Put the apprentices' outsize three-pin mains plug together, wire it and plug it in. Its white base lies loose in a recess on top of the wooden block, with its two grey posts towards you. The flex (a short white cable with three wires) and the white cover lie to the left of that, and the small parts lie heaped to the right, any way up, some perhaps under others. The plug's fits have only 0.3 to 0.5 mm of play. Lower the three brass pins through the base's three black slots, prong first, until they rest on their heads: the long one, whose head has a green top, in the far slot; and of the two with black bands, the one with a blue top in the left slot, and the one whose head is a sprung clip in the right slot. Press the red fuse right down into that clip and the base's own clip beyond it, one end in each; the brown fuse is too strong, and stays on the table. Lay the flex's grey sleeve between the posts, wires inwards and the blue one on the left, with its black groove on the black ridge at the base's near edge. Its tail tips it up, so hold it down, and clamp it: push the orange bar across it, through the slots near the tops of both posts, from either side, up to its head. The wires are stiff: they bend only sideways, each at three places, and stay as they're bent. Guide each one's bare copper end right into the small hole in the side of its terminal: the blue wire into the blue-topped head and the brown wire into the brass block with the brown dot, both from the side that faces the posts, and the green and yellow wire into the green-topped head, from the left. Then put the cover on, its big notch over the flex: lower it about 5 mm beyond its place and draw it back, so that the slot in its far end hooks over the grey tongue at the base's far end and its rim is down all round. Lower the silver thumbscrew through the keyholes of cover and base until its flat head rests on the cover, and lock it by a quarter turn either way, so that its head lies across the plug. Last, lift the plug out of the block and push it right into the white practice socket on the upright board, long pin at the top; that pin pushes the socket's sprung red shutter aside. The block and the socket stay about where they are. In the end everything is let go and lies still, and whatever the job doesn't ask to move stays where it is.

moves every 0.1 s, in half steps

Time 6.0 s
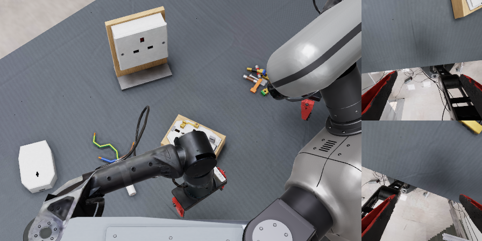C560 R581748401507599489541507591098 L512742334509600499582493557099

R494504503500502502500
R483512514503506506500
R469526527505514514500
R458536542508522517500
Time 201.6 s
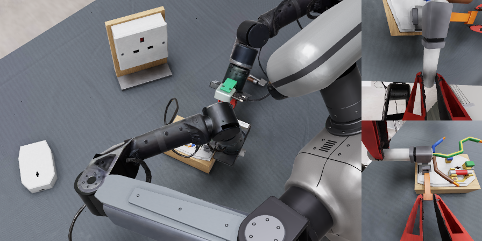C560 R524763397468568434410501544015 L536757374525595520542471586019

R502500496 L494512501
R502498496 L494510499
R500498496 L492508499
L494510499
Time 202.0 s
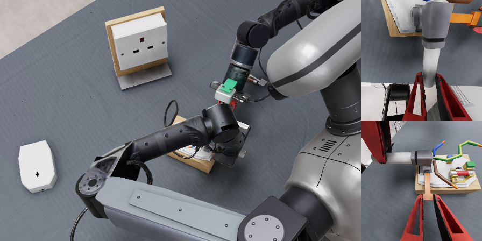C560 R524763396468568434410501544015 L536759374525595520542471586019

L494510501
L494510501
L494510499
L494512499
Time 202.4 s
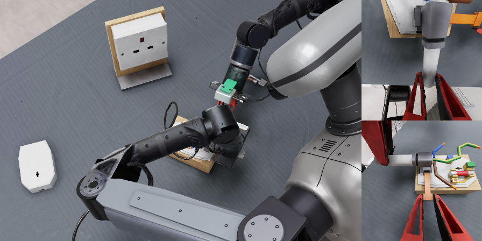C560 R524763396468568434410501544015 L536760374524595520542471586019

L494512499
L496510500
L494508501
L496508500
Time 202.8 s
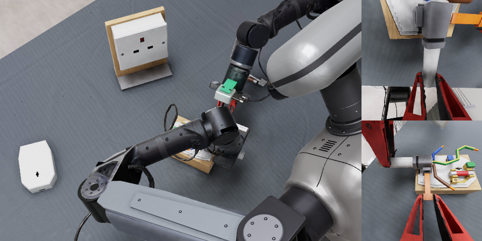C560 R524763396468568434410501544015 L536762374524595520542471586019

L494508501
L496508498
L494508499
L496508500
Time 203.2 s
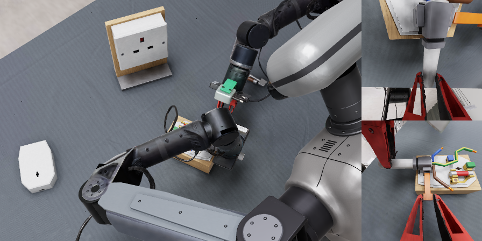C560 R524763396468568434410501544015 L536763374525595520542471586019

L494506501
L494506501
L494508499
L496508498
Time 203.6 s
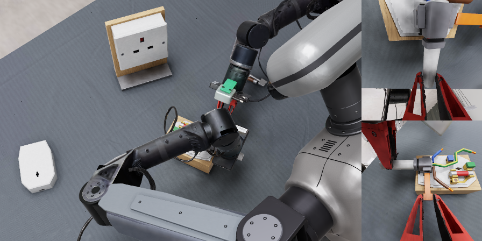C560 R524763396468568434410501544015 L536764374525595520542471586019

L496508498
L494508501
L494508501
L494506501
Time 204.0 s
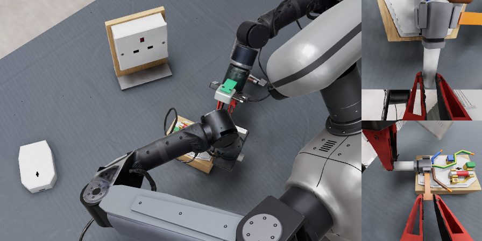C560 R524763396468568434410501544015 L536765374525595520542471586019

L496502500
L496502498
L496502498
L496502500
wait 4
L500502498498500500490
L502502500
L504504502
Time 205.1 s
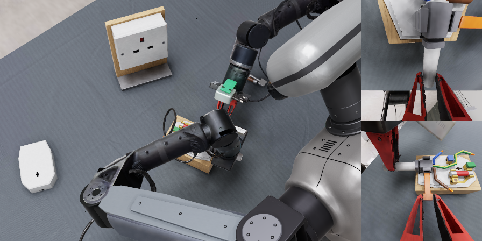C560 R524763396468568434410501544015 L535765374524595520541471586019

L506502499
L504504500
L502504500
hold
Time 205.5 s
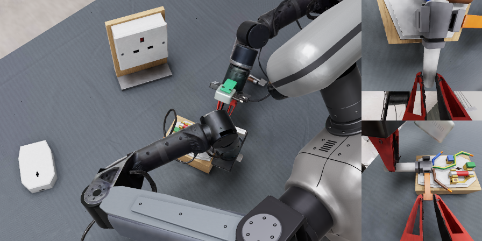C560 R524763396468568434410501544015 L535766374524595520541472586019

L500504500
L500504500
hold
L500504500
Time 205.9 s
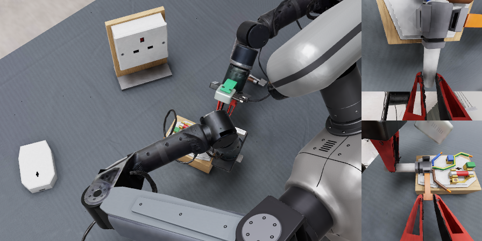C560 R524763396468568434410501544015 L535766374524595519542472586019

L500506500
L500504500
L500506502
L500508500
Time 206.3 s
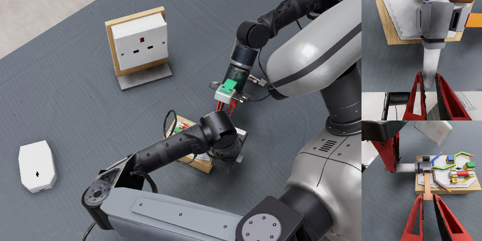C560 R524763396468568434410501544015 L535767374524595520542471586019

L500506502
L500504500
L498504500
L498504500
L500504500
hold
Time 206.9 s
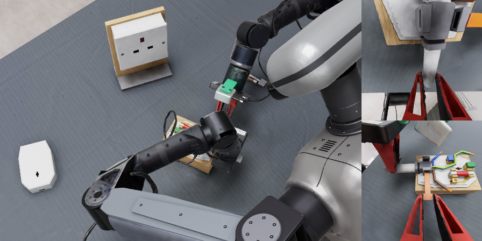C560 R524763396468568434410501544015 L535767374524595520542471586019

L500500500
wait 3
R500500498
R500500496
R500500496
R499500494
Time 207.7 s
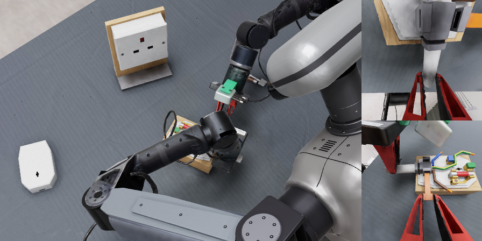C560 R524763396468568434410501544015 L536767374524595520542471586019

R497500494502500502490
R497500494
R497498494
R497498494
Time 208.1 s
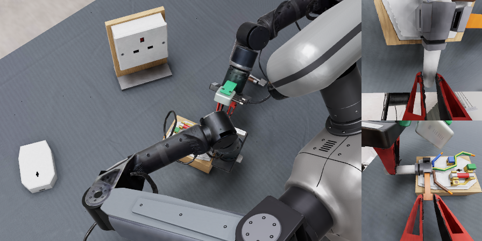C560 R524763395468568434410500544015 L536767374524595520542471586019

R497500494
R497500494
R497500492
R497500492
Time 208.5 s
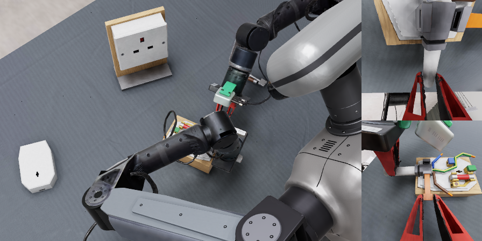C560 R524763394468568435410500544015 L536767374524595520542471586019

R497500492
R497500494
R497500492
R497500492
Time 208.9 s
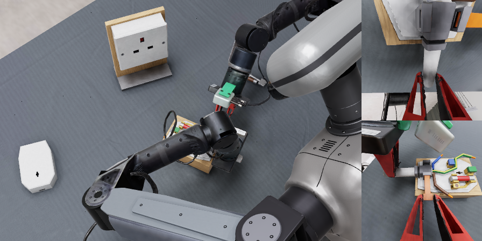C560 R523763393468568435410500544015 L536767374524595520542471586019

R497500492
R497500494
R500500496
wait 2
R499500494
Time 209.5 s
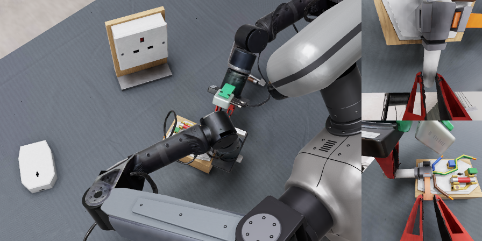C560 R523763393468568435410500544015 L536767374524595520542471586019

R499500492500500498490
R497500490
R497500488
R494500484
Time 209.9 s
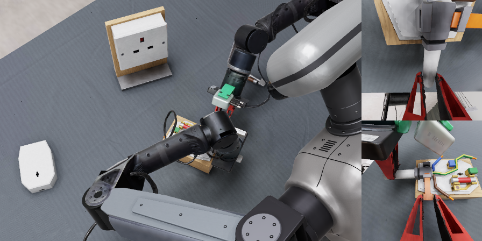C560 R523763392468569435411501545015 L536767374524595520542471586019

R492500481
R490500477
R489500473500498500490
R491498475
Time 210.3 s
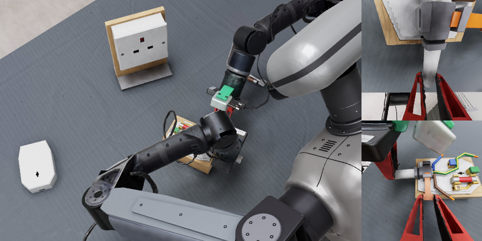C560 R522764392468570436411501546015 L535767374524595519542472586019

R491496475
R489494473
R489494469
R487494467496496504490
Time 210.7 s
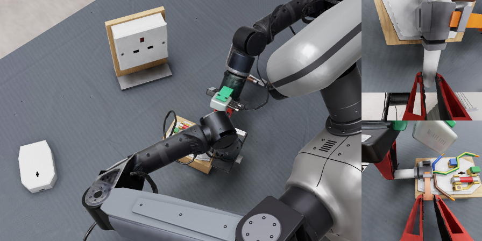C560 R522764392469571437411501546015 L535767373524595519542472587019

R486494465496496504490
R486494465496496504490
R488492465494496505490 L504500502
R488492463494496503490 L504500502
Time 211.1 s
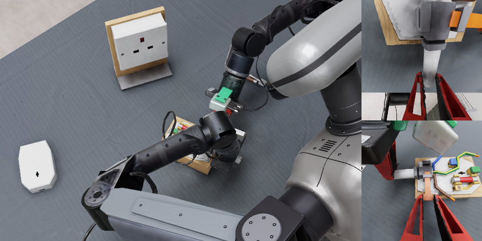C560 R522764391469572438411500545015 L535767373524595519541473587019

R488492463494496503490 L504500502
R488494461494496503490 L504500502
R488494461494496505490 L504500504
R488494459494496505490 L504500504
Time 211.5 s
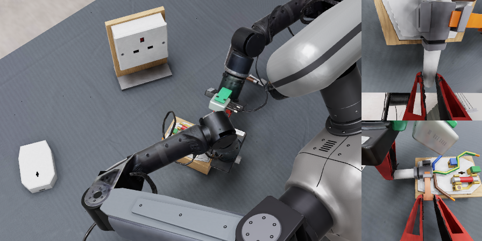C560 R521764391469572438411500545015 L535767373523595519541473587019

R486492457492496505490 L504500504
R486492455492496503490 L504500504
R486492455492496503490 L504500504
R486492455492496505490 L506500503
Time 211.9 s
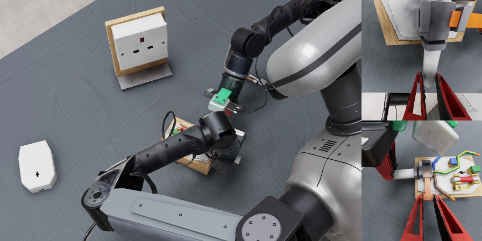C560 R521764391469573439411500545015 L534768373523595519541473587019

R485492453492496505490 L506500503
R485492451492496505490 L506498503
R485492451492496505490 L506498503
R500500500500500500490 L507498505
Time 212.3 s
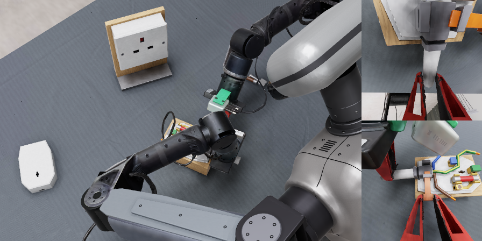C560 R521764390469573439411500546015 L534768373523596518541473587019

R500500500 L509498505
L509498505
L509498505
R498496498496498502490 L509498505
R496494498490496505490 L509498505
R493492493488496505490 L509498505
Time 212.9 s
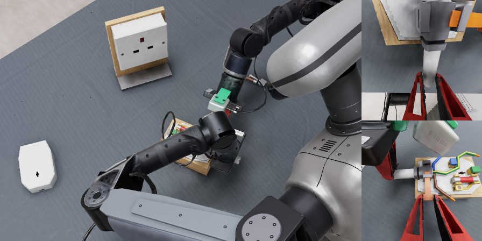C560 R521764391469571437410500544015 L534768373523596518541473587019

R493490487490496503490 L509498505
R493490487492498503490 L509498505
R492490483 L506498503
R492490479496498502490 L506500503
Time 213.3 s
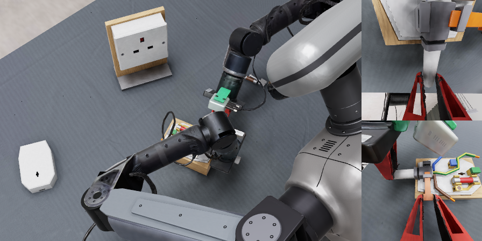C560 R521764391470570435409500542015 L534768373523595519541473587019

R492490479 L506500503
R489490475 L506500503
R489490471 L506500503
R489490471 L506498503
R487490469 L506500503
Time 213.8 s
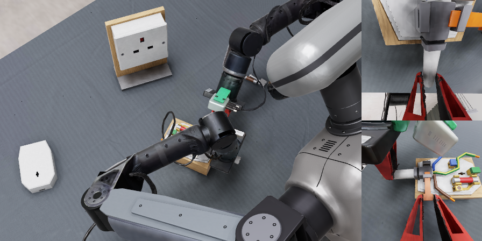C560 R521764391470570436410500543015 L534768373523595519541473587019

R485490465 L506500503
R486490465 L506500503
R484490463494498503490 L506498503
R484490461494498505490 L506498503
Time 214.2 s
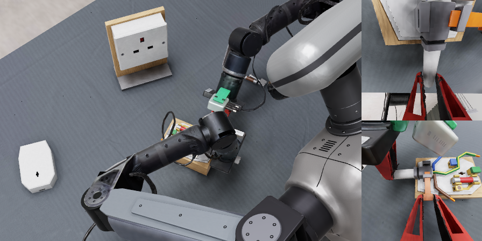C560 R521764391470571436410501543015 L534768373523595519541473587019

R484488461494498505490 L506500503
R482488460492498505490 L506500503
R482488458492498505490 L506500503
R482488456492498505490 L506500503
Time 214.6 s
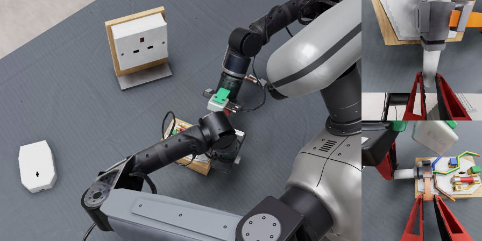C560 R521764391471572437410501543015 L534768373523595519541473587019

R482488456492498505490 L506500503
R479488454493496507490 L506500503
R479488452493496507490 L506500503
R479488450493496507490 L506498503
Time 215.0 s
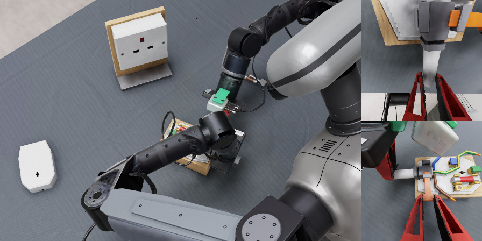C560 R520764391471572438410501543015 L534768373523596519541473587019

R479488450491496507490 L508498503
R479488448491496507490 L508498503
R479488448491496507490 L509498505
R481488448490496505490 L509498505
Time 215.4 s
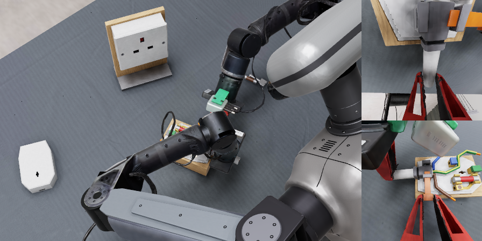C560 R520764390471573438410501543015 L534768373522596518541474587019

R481488448490496505490 L511498505
R481488448491498507490 L511498505
R481488448491498507490 L511498505
R481488448489496507490 L511498505
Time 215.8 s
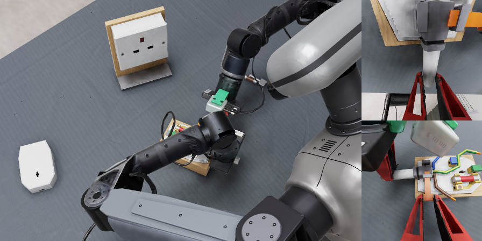C560 R520764390471573438410501544015 L534768373522596518541474587019

R481488448489496507490 L511498505
R481488448489496507490 L511498505
R481488448491496507490 L511498505
R481488448491496507490 L511498505
R483488447489496507490 L511498505
R484488455491496507490 L511498505
R486490463491496507490 L511498505
R487490471490496505490 L511498505
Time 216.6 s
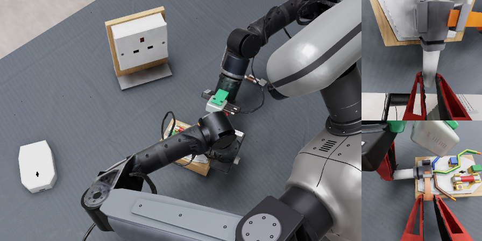C560 R520764390471573438410501543014 L534768373522596518541474587019

R490492479492498505490 L511498505
R492492485492498505490 L511498505
R493492493494500505490 L511498505
R495494494 L511498505
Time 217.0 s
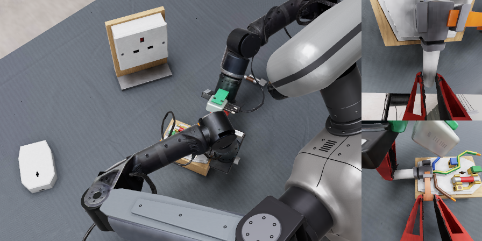C560 R520764390471572437409500542015 L534768373522596518541474587019

R493490491492498505490 L511498505
R490486485490496505490 L511498505
R490486481492498503490 L511498505
R490488477 L511498505
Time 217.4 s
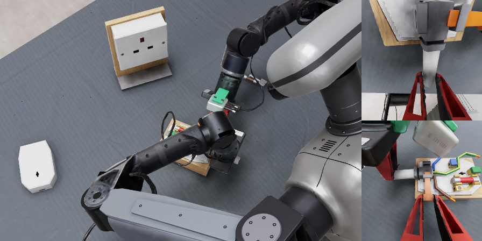C560 R520764390471570435409500541015 L534768373522596518541474587019

R489488475 L511498505
R487488471 L511498505
R487488467 L511498505
R487488467 L511498505
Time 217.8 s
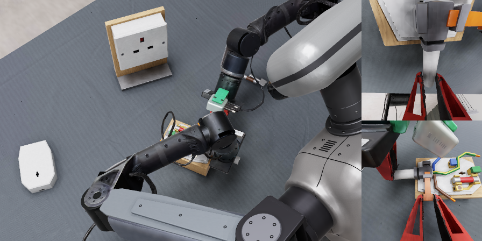C560 R520764390471571436409500541015 L534768373522596518541474587019

R485488465 L511498505
R484488463494498503490 L511498505
R484488463494498503490 L511498505
R482488460494498505490 L511498505
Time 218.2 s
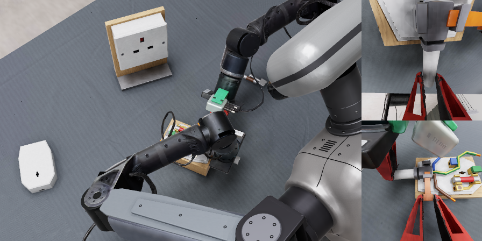C560 R520764390472572436409501542015 L534768373522596518541474587019

R482486460492498505490 L511498505
R482486458493498507490 L511498505
R480486456493498507490 L511498505
R479486454493496507490 L511498505
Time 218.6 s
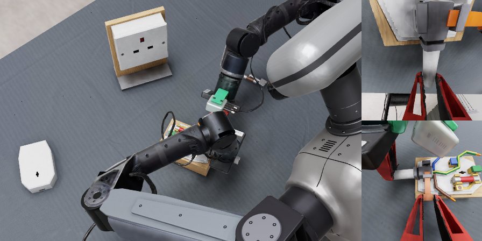C560 R520764390472572437409501542015 L534768373522596518541474587019

R479486452493496507490 L511498505
R479486452491496507490 L511498505
R479486450491498507490 L511498505
R477486448491498507490 L511498505
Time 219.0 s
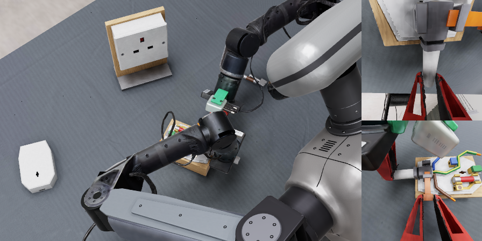C560 R520764390472573437409501542015 L534768373522596518541474587019

R477486446491496507490 L511498505
R477486446491496507490 L511498505
R479488446491496507490 L513498505
R479488446490498505490 L513496505504504496490
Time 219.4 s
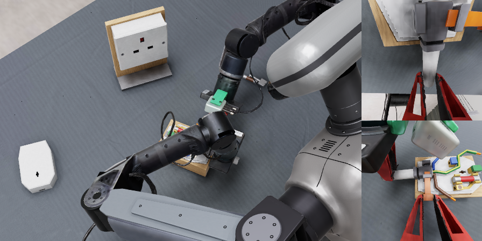C560 R519764390472573438409501542015 L533768373522596518541474587019

R478486444488498505490 L515496507504504496490
R478486442489496507490 L515496507504502496490
R478488444489496507490 L515496507504502496490
R478486444489496507490 L515496507504502496490
R481486446489496507490 L515496507504504496490
R481486446489496507490 L515496507504504496490
R481486446489496507490 L515496507504504496490
R481486446489496507490 L515496507504502496490
R481486446489496507490 L515496507504502496490
R481486446489496507490 L515496507504502496490
R483488453489496507490 L517496506504504496490
R486488461491496507490 L517496506504504496490
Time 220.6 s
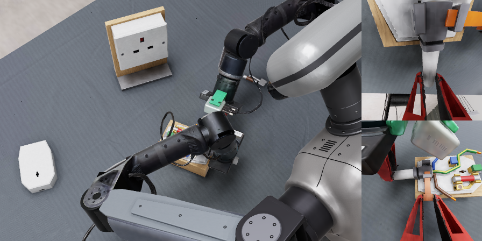C560 R519764389472573438409500542015 L533768373522596518541474588019

R487490467490496505490 L517496506504504496490
R489490475490498505490 L515496507504504496490
R492492483492498505490 L515496507504504496490
R493492489492498505490 L517496506504502496490
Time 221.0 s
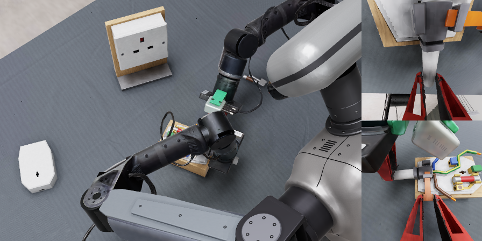C560 R519764390472572437409500541015 L533768373522596518541474588019

R495494494494500505490 L517496506504502496490
R495494494 L515496507504504496490
R495490492494498505490 L515496507504504496490
R493488489492496505490 L515496507504504496490
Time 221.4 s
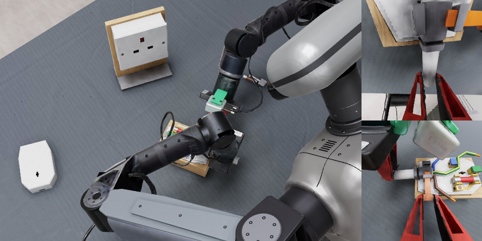C560 R519764390472571436408499539015 L533768373522596518541474587019

R490488483492498505490 L515496507
R490488479494500503490 L515496505
R489488475494498503490 L515496505
R489488473494498503490 L515496505
R489488471 L515496505
R487488467 L515496505
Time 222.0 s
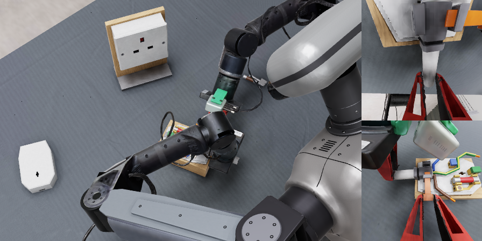C560 R519764390472571435408499539015 L533768373522596518541474587019

R487488467 L515496505
R486488463496498504490 L515496505
R484488461494498505490 L515496505
R484486461494498505490 L515496505
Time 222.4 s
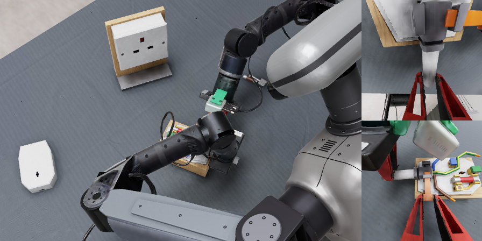C560 R519764390472572436408499540015 L533768373522596518541474587019

R484488459492498505490 L515496505
R484486457492496505490 L515496505
R482488458492496505490 L515496505
R482488456492496505490 L515496505
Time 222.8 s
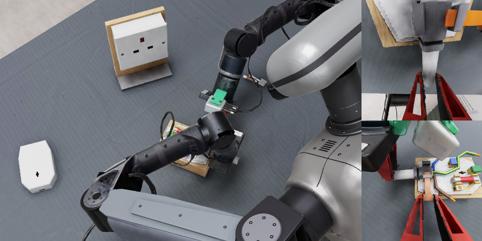C560 R519764390472572436408499539015 L533768373522596518541474587020

R481486454492498505490 L515496505
R481486452492498505490 L515496505
R481486450491496507490 L515496505
R481486450491496507490 L515496505
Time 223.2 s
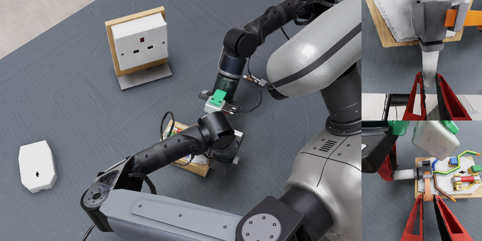C560 R519764390473573437408500540015 L533768373522596518541474587020

R479486448491496507490 L515496505
R479486446491496507490 L515496505
R478486444491496507490 L515496505
R478486444491496507490 L515496505
R478486442491496507490 L515496505
R478486440489496507490 L517496506504502496490
